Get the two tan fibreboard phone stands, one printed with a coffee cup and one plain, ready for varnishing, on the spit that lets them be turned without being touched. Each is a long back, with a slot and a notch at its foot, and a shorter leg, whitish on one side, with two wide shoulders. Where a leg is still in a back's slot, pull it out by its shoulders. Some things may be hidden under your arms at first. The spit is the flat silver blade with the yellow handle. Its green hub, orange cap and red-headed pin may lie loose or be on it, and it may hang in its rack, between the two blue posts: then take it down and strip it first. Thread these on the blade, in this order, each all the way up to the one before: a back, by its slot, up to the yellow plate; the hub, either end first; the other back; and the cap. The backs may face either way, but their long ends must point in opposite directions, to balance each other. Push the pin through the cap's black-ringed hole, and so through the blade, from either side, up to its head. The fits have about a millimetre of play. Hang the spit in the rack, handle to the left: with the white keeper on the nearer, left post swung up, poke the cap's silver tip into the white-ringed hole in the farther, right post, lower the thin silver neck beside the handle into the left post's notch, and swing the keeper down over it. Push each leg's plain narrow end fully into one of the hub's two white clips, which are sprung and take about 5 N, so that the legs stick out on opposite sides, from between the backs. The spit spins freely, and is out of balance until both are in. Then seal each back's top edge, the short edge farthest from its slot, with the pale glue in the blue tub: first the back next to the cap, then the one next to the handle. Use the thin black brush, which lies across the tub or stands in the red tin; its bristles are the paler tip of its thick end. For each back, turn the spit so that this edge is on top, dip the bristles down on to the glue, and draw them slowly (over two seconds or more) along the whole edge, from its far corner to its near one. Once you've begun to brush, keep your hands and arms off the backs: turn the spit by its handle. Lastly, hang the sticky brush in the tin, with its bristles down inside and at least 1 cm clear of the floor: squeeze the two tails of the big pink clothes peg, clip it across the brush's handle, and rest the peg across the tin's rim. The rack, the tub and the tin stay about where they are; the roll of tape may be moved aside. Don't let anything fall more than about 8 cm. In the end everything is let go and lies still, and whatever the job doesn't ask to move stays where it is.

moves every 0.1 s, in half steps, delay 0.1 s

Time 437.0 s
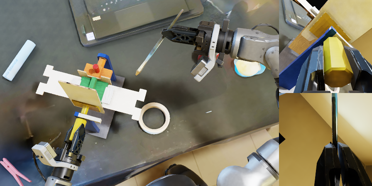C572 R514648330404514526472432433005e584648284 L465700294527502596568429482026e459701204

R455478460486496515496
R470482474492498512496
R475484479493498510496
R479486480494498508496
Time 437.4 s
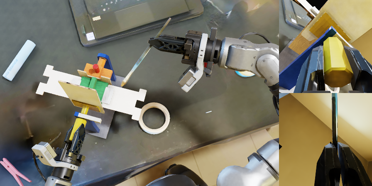C572 R507646324403511524477425438005e584648283 L465700294527502596568429482026e459701204

R479486480494498508496
R480486481496498509496
R483486485496498507496
R485488486496498507496
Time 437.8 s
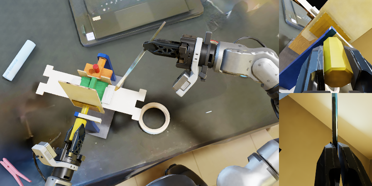C572 R504645322403509523479422441005e584648283 L465700294527502596568429482026e459701204

R485488486496498507496
R483488485496498507496
R487490489499498506496
R492490494
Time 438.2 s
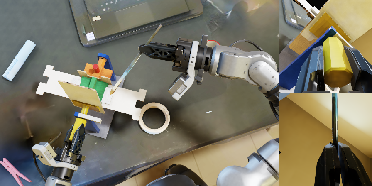C572 R503645320403508523480420443005e584648284 L465700294527502596568429482026e459701204

R496490496
R497490496
R497490496
R497490496
R497490496
R497490496
R497492496
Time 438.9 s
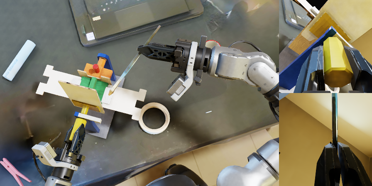C572 R502645320403507522481420443005e584648284 L465700294527502596568429482026e459701204

R498494499
hold
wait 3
R494496499
R488494501
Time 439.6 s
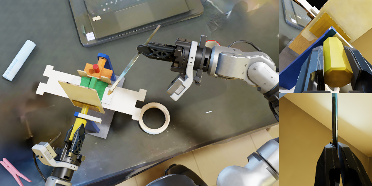C572 R502644320403506522482420442005e583648285 L465700294527502596568429482026e459701204

R474488507
R464484513
R453486517
R452488521
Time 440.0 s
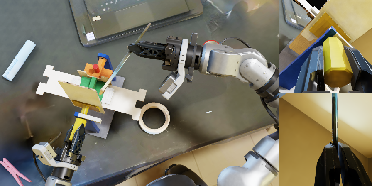C572 R496642320402506520484420443005e580649288 L465700294527502596568429482026e459701204

R446492522
R445494524
R450500524
R457504523502504496496
